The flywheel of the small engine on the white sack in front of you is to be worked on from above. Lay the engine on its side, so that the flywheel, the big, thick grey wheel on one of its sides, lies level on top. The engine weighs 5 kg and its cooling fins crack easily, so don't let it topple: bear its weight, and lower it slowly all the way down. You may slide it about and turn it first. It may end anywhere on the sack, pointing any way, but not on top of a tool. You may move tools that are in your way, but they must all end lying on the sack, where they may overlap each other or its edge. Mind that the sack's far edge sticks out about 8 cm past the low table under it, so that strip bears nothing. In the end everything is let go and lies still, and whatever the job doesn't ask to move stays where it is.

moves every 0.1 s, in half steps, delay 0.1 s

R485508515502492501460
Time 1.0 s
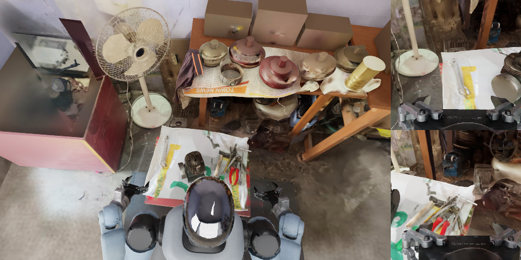C559 R598803348484559579598498522104e582765203 L432806355525559577596497471104e440768211

R469518530503484503460
R455526542502478505460e577506528
R450530544504474506460e585506535
R457530542503476503460
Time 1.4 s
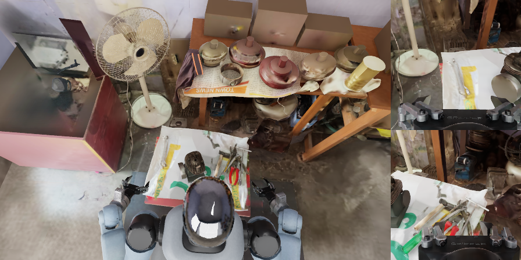C559 R591806354473556578594499533057e590767207 L432806355525559577596497471104e440768211

R457532542502478505460
R449528545505474504464
R454528541503476503477
R454530541502476505492
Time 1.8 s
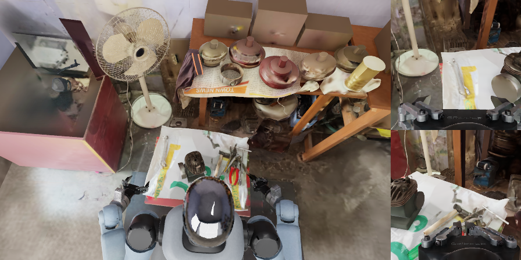C559 R581812364458553573587500550000e603771219 L432806355525559577596497471104e440768211

R450530544504474506500e555518568
R455530542502476505500e549516567
R455530542502476505500
R452530544505476504500
